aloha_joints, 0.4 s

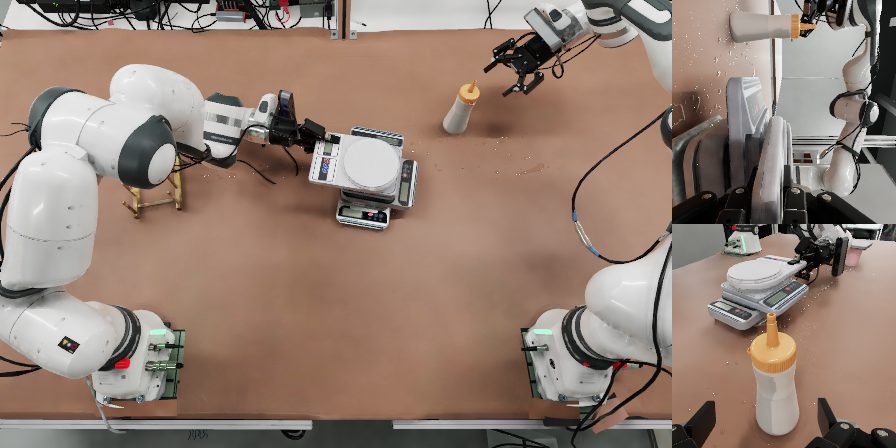R joints -31 66 44 -61 11 89 -117, 660 -397 152, -37 76 -53, 90 44 0, 84. L joints -29 49 7 -101 -101 92 60, 493 35 121, -23 -97 -2, -2 -1 100, 21. Camera -90 33 1036, 36 0 -93, 0 -100 0
[-0.508, 0.852, 0.123, -1.770, -1.755, 1.601, 1.039, 0.25, -0.535, 1.153, 0.767, -1.057, 0.196, 1.558, -2.036, 1.00]

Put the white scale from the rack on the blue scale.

[-0.506, 0.874, 0.122, -1.749, -1.757, 1.599, 1.047, 0.62, -0.535, 1.153, 0.767, -1.057, 0.196, 1.558, -2.036, 0.99]
